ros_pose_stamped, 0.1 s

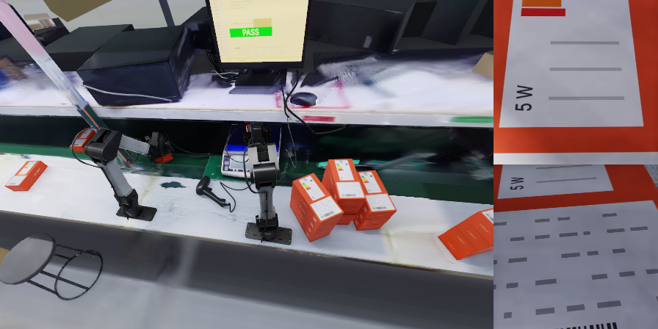R 476 -207 140, 89 23 -38, 25 -97 0, 98. L 394 386 14, 57 49 -66, 68 -74 4, 98. Camera -341 -395 905, 60 20 -77, 20 -98 -10
right_pose: {position: {x: 0.4759, y: -0.2066, z: 0.1397}, orientation: {x: -0.825, y: -0.105, z: -0.551, w: 0.068}}
right_gripper: {position: 0.0982}
left_pose: {position: {x: 0.3943, y: 0.3859, z: 0.0138}, orientation: {x: -0.847, y: -0.338, z: -0.389, w: 0.134}}
left_gripper: {position: 0.0982}

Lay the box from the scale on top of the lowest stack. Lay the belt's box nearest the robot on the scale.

right_pose: {position: {x: 0.4848, y: -0.1962, z: 0.1401}, orientation: {x: -0.822, y: -0.126, z: -0.550, w: 0.083}}
left_pose: {position: {x: 0.3962, y: 0.3901, z: 0.0117}, orientation: {x: -0.845, y: -0.330, z: -0.391, w: 0.152}}
